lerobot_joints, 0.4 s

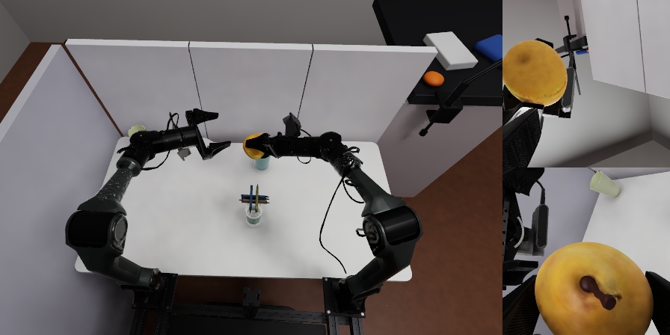R joints 18 96 -76 73 52 -34, 366 -5 335, 24 90 -37, 37 -44 -82, 72. L joints -2 89 -69 -86 57 -67, 395 102 370, 44 -87 -22, 90 42 13, 99. Camera -115 -3 1005, 52 1 -86, 3 -100 1
{"right_j1.pos": 18.5, "right_j2.pos": 96.3, "right_j3.pos": -76.3, "right_j4.pos": 72.7, "right_j5.pos": 51.7, "right_j6.pos": -34.1, "right_grip.pos": 72, "left_j1.pos": -2.1, "left_j2.pos": 89.2, "left_j3.pos": -69.3, "left_j4.pos": -86.2, "left_j5.pos": 57.0, "left_j6.pos": -67.1, "left_grip.pos": 100}

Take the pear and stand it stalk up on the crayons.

{"right_j1.pos": 21.4, "right_j2.pos": 89.6, "right_j3.pos": -71.7, "right_j4.pos": 58.6, "right_j5.pos": 53.0, "right_j6.pos": -41.3, "right_grip.pos": 67, "left_j1.pos": 3.3, "left_j2.pos": 86.9, "left_j3.pos": -67.5, "left_j4.pos": -86.2, "left_j5.pos": 56.8, "left_j6.pos": -67.0, "left_grip.pos": 100}
